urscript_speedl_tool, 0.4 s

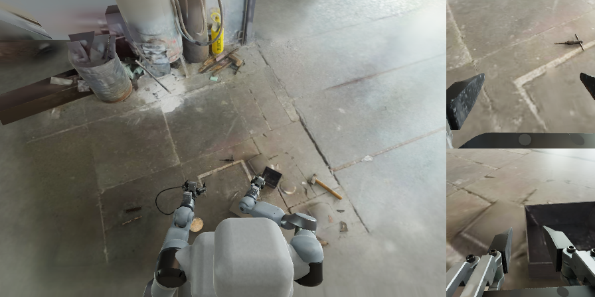R 279 1411 431, 45 45 77, 87 0 -50, 37. L -160 1278 347, 11 61 78, 99 -1 -13, 101. Camera 1499, 0 91 41, 100 0 0

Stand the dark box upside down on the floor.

speedl(in_tool([-0.039, 0.004, 0.058, 0.00, 0.00, 0.00]), a=5) # right
rq_move(165) # right
speedl(in_tool([0.000, 0.000, 0.000, 0.00, 0.00, 0.00]), a=5) # left
rq_move(0) # left
